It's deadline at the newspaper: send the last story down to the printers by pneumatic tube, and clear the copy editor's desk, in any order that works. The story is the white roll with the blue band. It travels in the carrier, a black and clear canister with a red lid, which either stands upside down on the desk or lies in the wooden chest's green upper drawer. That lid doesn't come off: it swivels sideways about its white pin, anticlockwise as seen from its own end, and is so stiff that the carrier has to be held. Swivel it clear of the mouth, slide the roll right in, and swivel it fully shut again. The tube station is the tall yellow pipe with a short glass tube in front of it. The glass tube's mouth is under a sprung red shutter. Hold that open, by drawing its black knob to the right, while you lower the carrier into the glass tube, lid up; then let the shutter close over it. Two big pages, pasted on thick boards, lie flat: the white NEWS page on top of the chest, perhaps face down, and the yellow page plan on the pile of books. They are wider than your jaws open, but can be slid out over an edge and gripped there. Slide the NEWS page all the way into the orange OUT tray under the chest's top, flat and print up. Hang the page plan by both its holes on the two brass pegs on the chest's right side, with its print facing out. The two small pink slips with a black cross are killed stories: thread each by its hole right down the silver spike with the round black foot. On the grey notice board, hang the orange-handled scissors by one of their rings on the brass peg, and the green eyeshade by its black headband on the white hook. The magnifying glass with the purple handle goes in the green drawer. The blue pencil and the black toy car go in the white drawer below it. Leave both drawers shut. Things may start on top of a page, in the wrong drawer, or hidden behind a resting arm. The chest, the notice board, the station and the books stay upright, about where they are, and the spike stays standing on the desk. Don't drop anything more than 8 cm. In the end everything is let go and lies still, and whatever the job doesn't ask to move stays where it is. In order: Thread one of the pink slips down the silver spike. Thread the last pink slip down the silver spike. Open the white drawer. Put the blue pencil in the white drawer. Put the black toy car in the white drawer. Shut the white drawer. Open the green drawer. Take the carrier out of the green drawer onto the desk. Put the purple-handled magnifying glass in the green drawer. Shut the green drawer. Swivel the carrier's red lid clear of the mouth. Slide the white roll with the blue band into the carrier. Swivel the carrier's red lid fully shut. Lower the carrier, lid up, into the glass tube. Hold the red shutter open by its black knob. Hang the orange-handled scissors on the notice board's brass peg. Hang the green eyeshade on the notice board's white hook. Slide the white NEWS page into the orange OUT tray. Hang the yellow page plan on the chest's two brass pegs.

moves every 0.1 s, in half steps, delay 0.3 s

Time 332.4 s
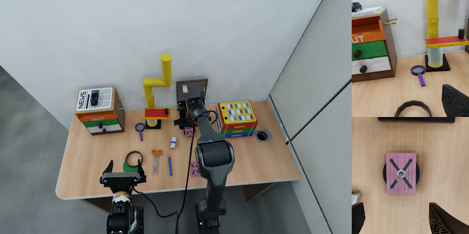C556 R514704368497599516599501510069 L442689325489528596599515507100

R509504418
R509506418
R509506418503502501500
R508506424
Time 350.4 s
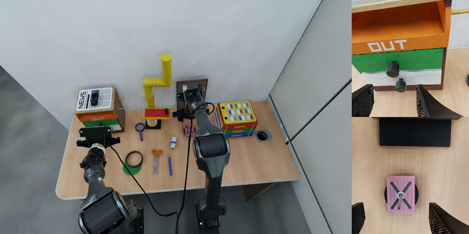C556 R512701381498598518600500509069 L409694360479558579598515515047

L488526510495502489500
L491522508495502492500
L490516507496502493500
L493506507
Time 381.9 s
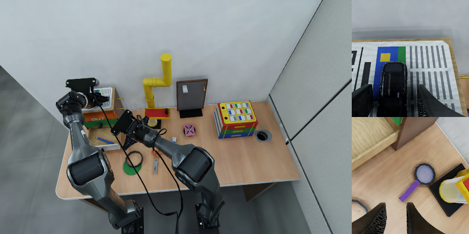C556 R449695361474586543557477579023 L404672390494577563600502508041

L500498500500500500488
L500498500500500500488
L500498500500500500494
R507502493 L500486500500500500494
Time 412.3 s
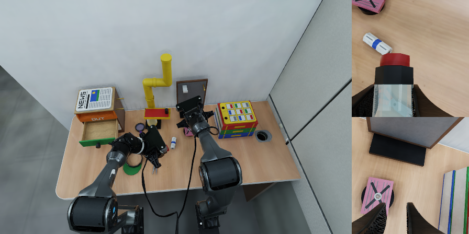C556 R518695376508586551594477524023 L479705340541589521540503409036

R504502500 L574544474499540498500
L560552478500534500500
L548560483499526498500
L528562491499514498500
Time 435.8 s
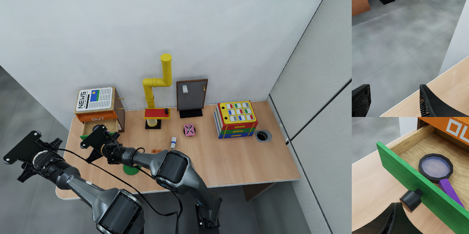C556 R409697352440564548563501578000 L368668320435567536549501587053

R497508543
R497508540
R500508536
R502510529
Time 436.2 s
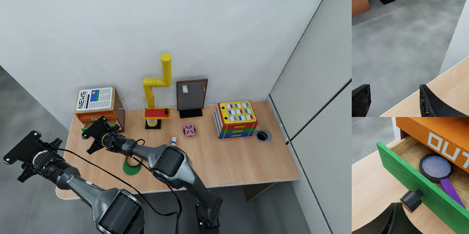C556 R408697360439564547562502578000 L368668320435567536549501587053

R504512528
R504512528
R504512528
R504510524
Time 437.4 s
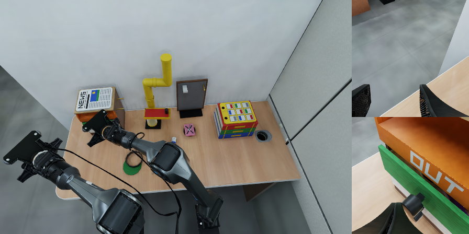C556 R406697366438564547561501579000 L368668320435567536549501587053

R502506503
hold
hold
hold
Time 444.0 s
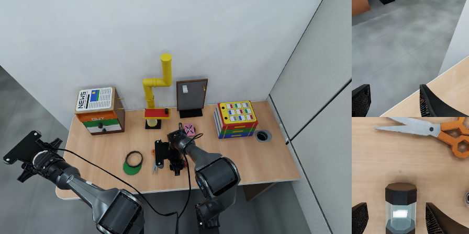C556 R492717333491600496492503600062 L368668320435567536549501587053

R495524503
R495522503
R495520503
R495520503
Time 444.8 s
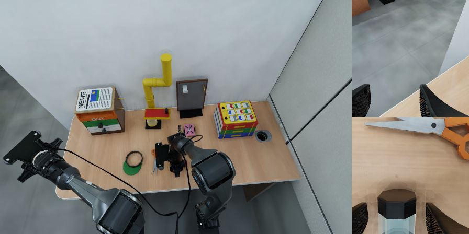C556 R491722334491600496493503600062 L368668320435567536549501587053

R494506502
R497504502
hold
hold
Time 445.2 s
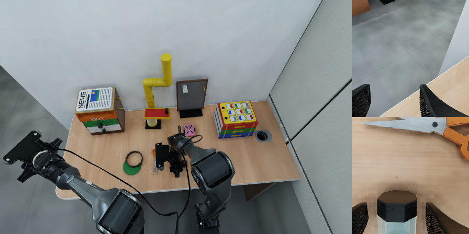C556 R491723334491599496493504600062 L368668320435567536549501587053

hold
hold
R500500500500500500460
R500500500500500500460
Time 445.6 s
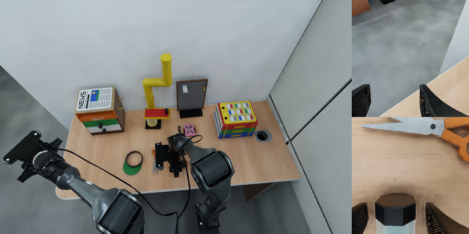C556 R491723334490599496494503600062 L368668320435567536549501587053

R500500500500500500460
R500500500500500500465
R500500500498500501465
R500500500498500501465
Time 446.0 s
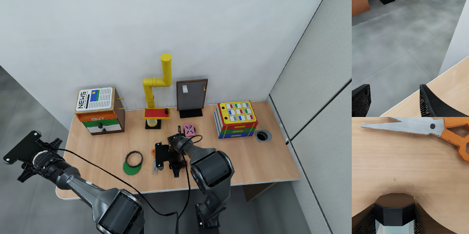C556 R491723334490599496494503600036 L368668320435567536549501587053

hold
hold
hold
R500488500 L511490498502500503500
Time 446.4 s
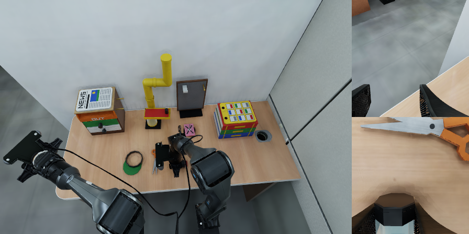C556 R491723334490599496494504600036 L368668320435567536549502587053

R500476500 L522480493504502509500
R493456507502508503490 L541466483505504518500
R485438514504514507490 L555454481507508526500
R474430526507528515490 L565450482506510532500
R464432533507538522490 L567450483508512535500
R459432536506544524490 L569456481508514538500
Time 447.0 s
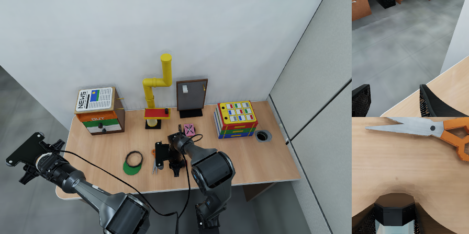C556 R490719334489599495495504600036 L373665317431562537550503587053

R459430536506544527490 L571458480507514541500
R459426536504544528490 L571462485507516543500
R461426535502544529490 L569466489508516545500
R461422535501544531490 L563470495508518545500
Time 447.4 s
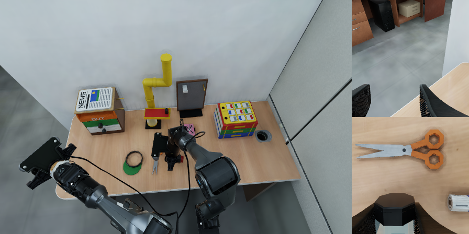C556 R485710339477597502516502599036 L384658314423546544554511583053

R461420535501544531490 L559472500508520545500
R461418532499542532490 L555470505506520546500
R463416531497542533490 L553478511502522544500
R464414533496542534490 L550478518501522545500
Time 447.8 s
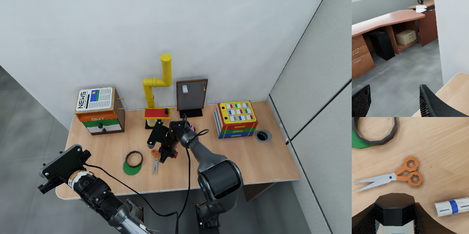C556 R480701345464593508538507592036 L395652312418523553558523578053

R465412530496540534490 L549478521501522545500
R465410530494540535490 L552480526499524543500
R466410529492538536490 L557480530499526543500
R468408528491536537490 L560482530499528543500
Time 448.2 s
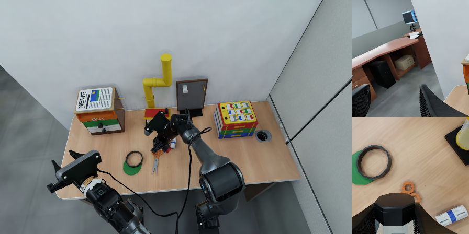C556 R475690350452587515556518581036 L402650314422504563559537571053

R470408527489536538490 L562484529502528544500
R471406526489534538490 L567486526504528543500
R471406526487534539490 L570488524504530543500
R473406525486532540490 L576490522504530540500
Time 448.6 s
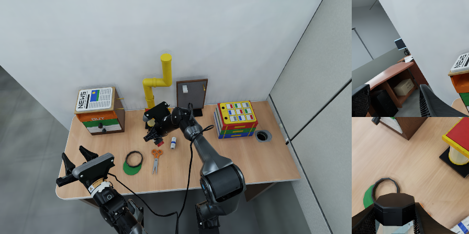C556 R469678355440577521568536564036 L412647319435486575558554561053

R475408524483530540490 L579492518504530540500
R475410524483528540490 L580494517506532539500
R476412525480526539490 L582496516506532539500
R479416526478526540490 L585498517507534536500
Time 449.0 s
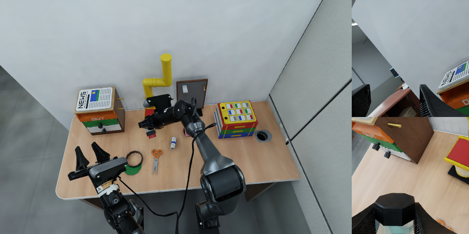C556 R466666359430566527569555547036 L423646323453472583553566553053

R480416525476524540490 L586498516506536534500
R484428520480520535490 L585498524502538532500
R485440514482514528490 L581500533498538530500
R489448512486512523490 L571502547494538523500
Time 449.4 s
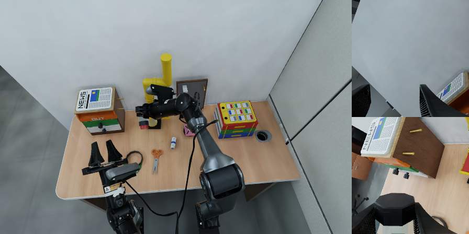C556 R463656364422554530562573529036 L437646326476462589547576545053

R489454509488510522490 L561502551489536517500
R493460504492506517490 L542498539492526510500
R493464504494506513490 L530492535494520506500
R495466503496504512490 L521492536495516503500
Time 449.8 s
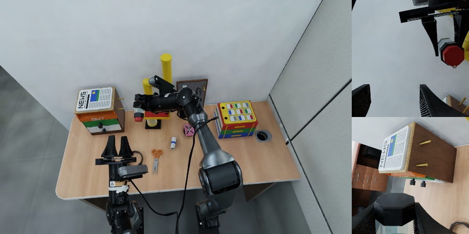C556 R461651366418548531555582518036 L448647334499466594545584531053

R495466503496504512490 L517492537495516503500
R495468503496504512490 L513492532497512502500
R496470500497504509490 L512490523497512499500
R496474498500502507490 L508492519499508498500
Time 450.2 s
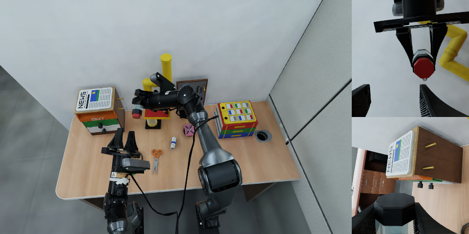C556 R460649368416545532551585514036 L452648340508471595545587522053

R498476497 L506492517499506498500
R498478497 L505492518499506498500
R498478497 L503492519499506498500
R498478497 L502492518498506497500
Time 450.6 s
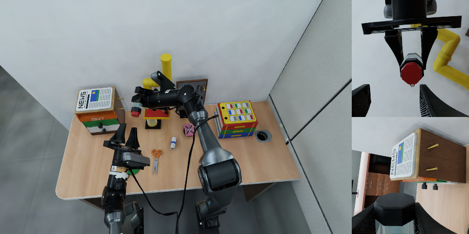C556 R460648368416544532549586511036 L453649344513474596545588518053

R500482496 L503490512
R500486496 L502490506
R500490496 L499490503
R501492497 L499490503
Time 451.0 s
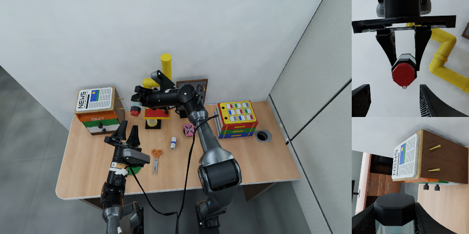C556 R460646368416543532548587512036 L454649346515476596545588515053

R501494497 L499490503
L499490503
L498492501
L500494500
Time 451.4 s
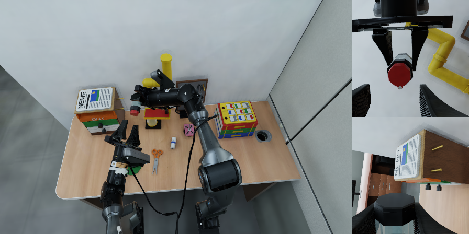C556 R460646368415542532548587512036 L454649346515476596545588515053

hold
hold
hold
hold
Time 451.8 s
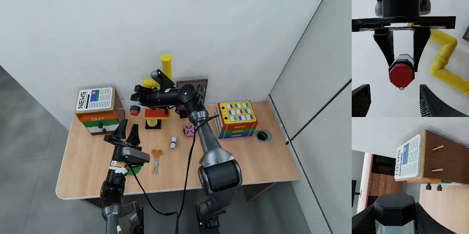C556 R460645368415542532548587512036 L454648346515475596546587515053

L503498508502500499494
L504496517501498497494
L505496530498498497494
L506496542495496496500
L504498540495494496500
L504498536496494498500
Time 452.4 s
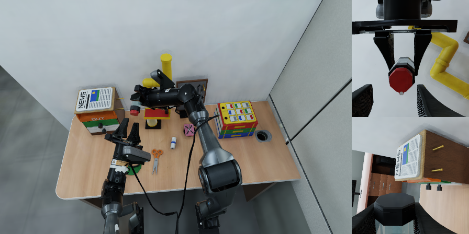C556 R460645368415542532548587512036 L455647348516474595548586516046

L502500525
L500502519
L500504512498498504460
L502504506498500504460
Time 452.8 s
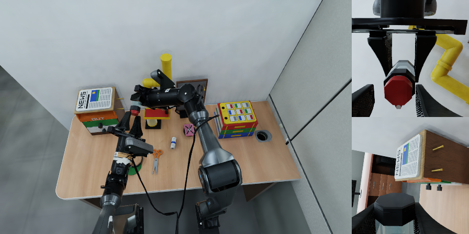C556 R460645368415542532548587512036 L456646354513475596550585515045

L501504502498500504471
L498502501499500503472
L499502503498500501472
L501504502498500501472
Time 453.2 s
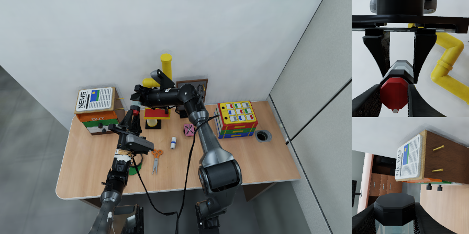C556 R460645368415542532548587512036 L456646355513476596550585515029

L500502500498502494490
L498500501496504486490
L497498499494506473490
L497498499493508464490
R499502498501498502490 L496500500493510459490
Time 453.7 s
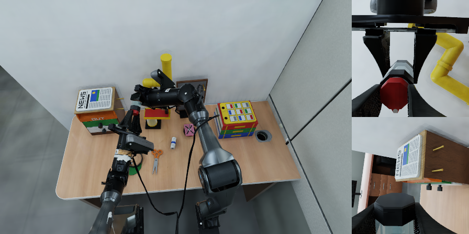C556 R460645368415542533548587512036 L456646355513476596554583514029

L494502502492510455490
L493502500492510455490
L493500500492510455490
R499502498501498502490 L493500500492510455490
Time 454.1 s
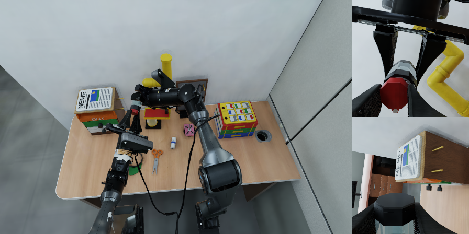C556 R460645368415542533547587512036 L456645356513476596568572509029

L491500501492510455490
L491502501492510455490
R499500498501498502490 L491502501492510455490
L493502500492510455490
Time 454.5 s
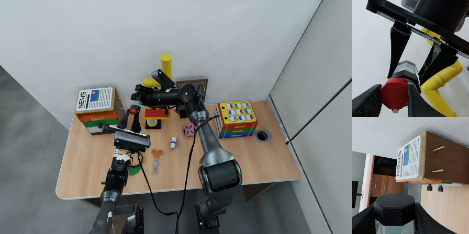C556 R460645368415540533546588512036 L454645356513476596586551502029

L491502501492510455490
L491504501492510455490
R500500500501498502490 L491506501492510455490
L491506501492510455490
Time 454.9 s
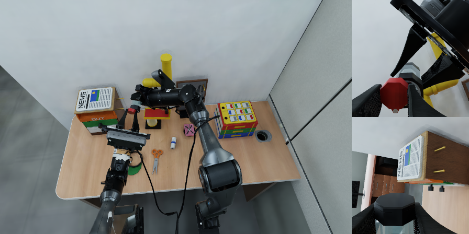C556 R460645368414540533546588512036 L453645356512476596595532496029

L491506501492510455490
R500502500499500503490 L493506500493510457490
L494506502492510458490
L494506502492510458490
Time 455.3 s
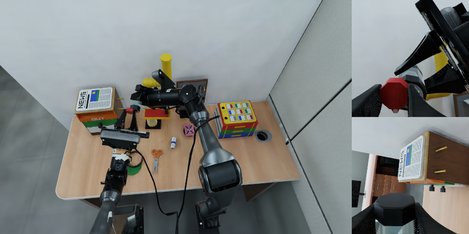C556 R460645368414539532545589513036 L452645356511476596599504489029

L492508503492510455490
R500500500499500503490 L491506501492510455490
L491506501493510457490
L491508501493508457490
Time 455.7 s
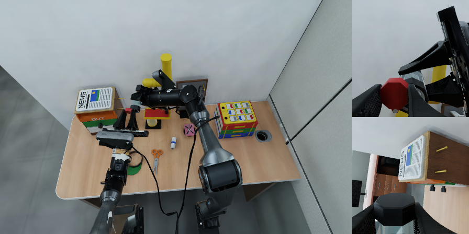C556 R460645368413538532544589513036 L451646356511477597597480484029

L494508502492510458490
R500500500499500503490 L494508502492510458490
L492510503492510455490
L492510503492510458490
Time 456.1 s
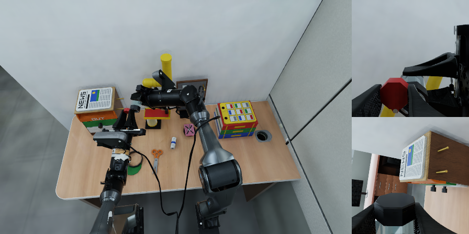C556 R460645368413537532543589514036 L451646357511477597589460481029

L492508503493508457490
R500500500499500503490 L494508502493510457490
L492508503493508459490
L492510503493508457490
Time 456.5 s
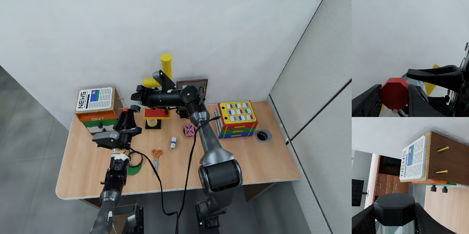C556 R460645368413537532543589514036 L450647357510478597573436478029

R500500500499500503490 L494510502492510458490
L494510502493508457490
L495510503493510457490
L494510502494506466490
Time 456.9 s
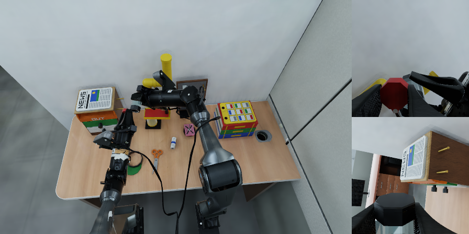C556 R460645368412536532542590514036 L450648357511479597557421477029

R500500500499500503490 L494508502495506470490
L496508500496502483490
L496508500496500491490
L497506499
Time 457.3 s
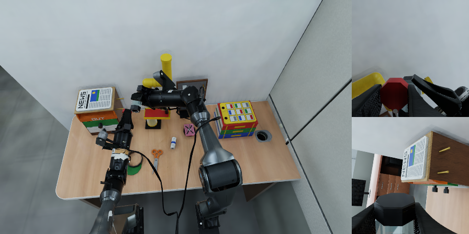C556 R460645368412535532541590515036 L450649357511479597537410477029

L496506500
L496506500
L496506500
L496506500
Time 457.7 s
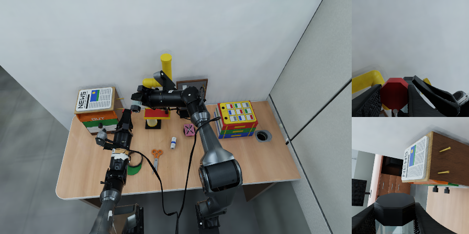C556 R460645368412534532540590515036 L450649357511479597534409477029

L496506500
L496506500
L496506500
L497506499
L500504500
